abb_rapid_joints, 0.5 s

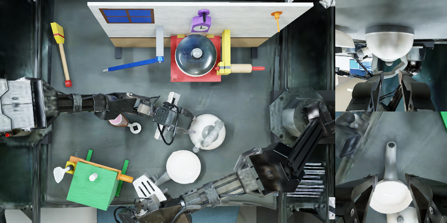R joints 25 47 -40 -2 91 -8, -221 5 63, 11 -11 -99, 82 57 2, 46. L joints 7 31 25 -146 49 161, -28 -101 95, -33 -92 -19, 94 -34 0, 28. Camera 1 2 868, 2 -2 -100, 1 -100 2
T_ROB_R: MoveAbsJ [25.2,47.5,-40.4,-2.3,90.7,-8.3], vmax, fine, tool0;
T_ROB_R: g_MoveTo 45.8;
T_ROB_L: MoveAbsJ [7.2,31.0,25.4,-145.8,48.9,160.9], vmax, fine, tool0;
T_ROB_L: g_MoveTo 28.2;

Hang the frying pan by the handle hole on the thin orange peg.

T_ROB_R: MoveAbsJ [25.2,47.1,-34.5,-2.4,84.0,-8.1], vmax, fine, tool0;
T_ROB_R: g_MoveTo 46.1;
T_ROB_L: g_MoveTo 27.6;
